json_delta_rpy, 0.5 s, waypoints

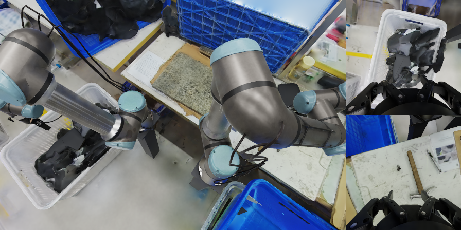R 370 -442 116, 0 0 -100, 30 96 0, 87. L -324 694 -72, 0 0 -100, 9 -100 0, 88. Camera -226 -145 954, 34 23 -91, 57 -82 0

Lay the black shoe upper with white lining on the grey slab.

{"right": {"position": {"x": 183.9, "y": -103.0, "z": -31.2}, "rotation": {"roll": 0.0, "pitch": 0.0, "yaw": -42.0}}, "left": {"position": {"x": 0.1, "y": 0.1, "z": 0.2}}}
